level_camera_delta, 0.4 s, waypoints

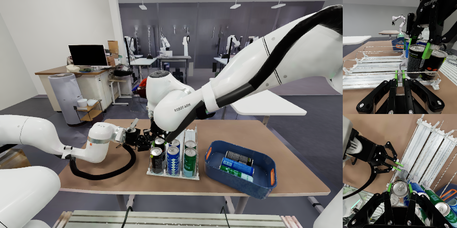R -59 435 529, -6 98 20, 96 0 29, 54. L -82 503 587, 96 22 -16, -16 0 -99, 13. Camera 569, 0 47 88, 100 1 0

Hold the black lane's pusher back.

R498403502500500499460 L505500511500500500499
